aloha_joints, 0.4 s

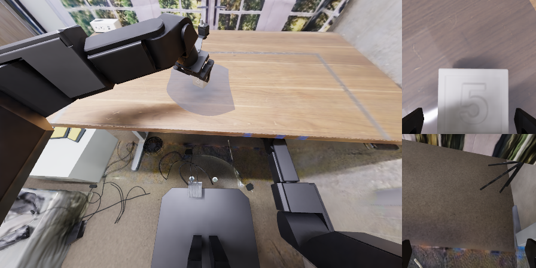R joints -5 10 1 -86 1 1 34, 607 -275 -200, 84 -9 -53, 1 -98 19, 99. L joints 75 -27 -78 101 73 40 -71, 620 44 46, 39 -26 -88, -53 -85 1, 78. Torso joints 120. Base. Camera 217 25 315, 50 1 -87, 2 -100 0
[1.316, -0.467, -1.368, 1.759, 1.274, 0.692, -1.238, 0.78, -0.096, 0.170, 0.015, -1.504, 0.017, 0.009, 0.596, 0.99, 0.120, 0.000, 0.000, 0.000]

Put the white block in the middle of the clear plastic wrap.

[1.409, -0.499, -1.342, 1.842, 1.336, 0.745, -1.289, 0.80, -0.096, 0.170, 0.015, -1.504, 0.017, 0.009, 0.596, 0.99, 0.120, 0.000, 0.000, 0.000]
